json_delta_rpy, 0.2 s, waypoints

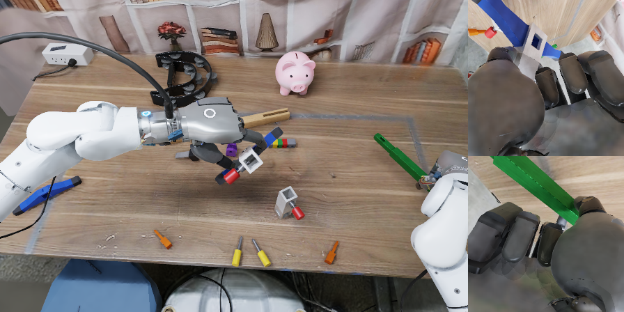R 480 -452 106, 7 -8 -99, -58 81 -10, 16, tips -34 -152 231, -34 -176 231, -9 -140 134, 11 -142 126, 27 -153 114. L 456 -20 238, 4 -47 -88, 52 -74 42, 31, tips -40 149 227, -40 189 228, -13 148 138, 9 151 137, 24 157 119. Camera 111 -3 786, 53 2 -85, 3 -100 0

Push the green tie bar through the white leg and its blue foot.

{"right": {"position": {"x": 2.9, "y": 35.6, "z": 9.5}, "rotation": {"roll": -1.5, "pitch": -0.8, "yaw": 6.3}, "grip": 0.00}, "left": {"position": {"x": 7.7, "y": 13.6, "z": -7.3}, "rotation": {"roll": -3.4, "pitch": 2.5, "yaw": 4.4}, "grip": 0.00, "thumb": {"thumb_x": 0.0, "thumb_y": -0.1, "thumb_z": 0.0}}}
